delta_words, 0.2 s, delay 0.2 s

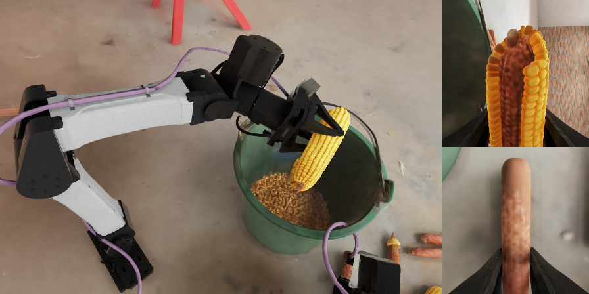R 291 706 141, 17 89 42, 95 -3 -32, 25. L 188 378 317, 90 27 -35, 24 -96 -12, 48. Camera 725, 0 79 62, 100 -1 0

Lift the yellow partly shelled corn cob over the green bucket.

R right 2 up 3 away 1 tipleft 1 close 25 L right 15 up 8 near 2 tipright 4 close 43
